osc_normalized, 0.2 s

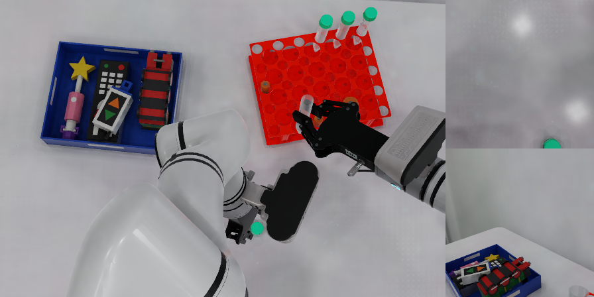R 439 -88 164, 59 68 -43, 73 -68 -6, 16. L 297 -14 68, -8 -21 -97, -89 46 -2, 34. Camera 172 31 932, 27 0 -96, 0 -100 0

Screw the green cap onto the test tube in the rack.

[-0.001, -0.011, 0.002, 0.001, 0.011, 0.011, 1.00, -0.004, -0.003, -0.002, 0.000, 0.000, 0.000, -0.05]
